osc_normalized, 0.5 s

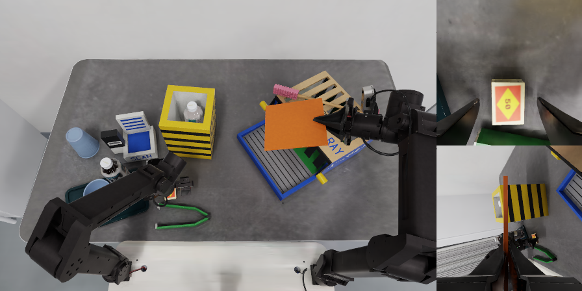R 349 -237 321, 39 84 -38, -17 -34 -93, 4. L 245 174 21, 16 2 -99, 14 -99 0, 71. Camera 2 8 893, 43 1 -90, 2 -100 0

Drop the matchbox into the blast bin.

[0.000, 0.000, 0.000, 0.000, 0.000, 0.000, 1.00, 0.001, -0.004, 0.000, -0.009, 0.005, 0.005, 0.19]
